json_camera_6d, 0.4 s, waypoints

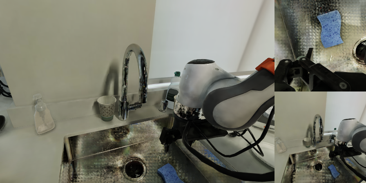R 156 223 519, -6 90 43, -98 3 -20, 88. Camera 416, 6 -91 -41
{"arm": {"position": [0.156, 0.223, 0.519], "rotation": [0.192, 0.436, -0.879, -0.979, 0.029, -0.200], "gripper": 0.088}}

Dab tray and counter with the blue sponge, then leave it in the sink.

{"arm": {"position": [0.159, 0.221, 0.512], "rotation": [0.210, 0.411, -0.887, -0.976, 0.031, -0.217], "gripper": 0.088}}
